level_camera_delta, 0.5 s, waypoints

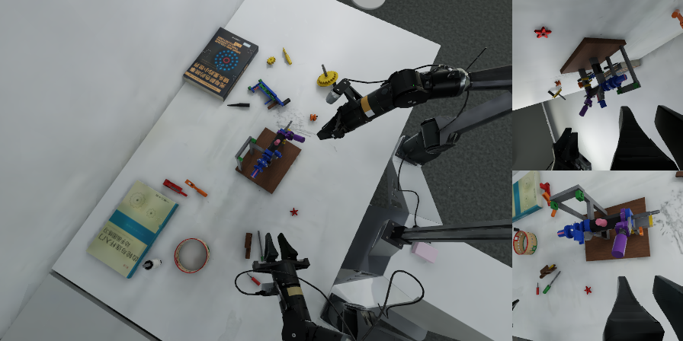R 185 661 287, -56 82 -9, 55 45 71, 30. L 47 698 1, -19 47 86, -94 -35 -2, 29. Camera 876, 0 97 26, 100 0 0

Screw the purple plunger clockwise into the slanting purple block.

R508516495559431493501 L500500500500500500499
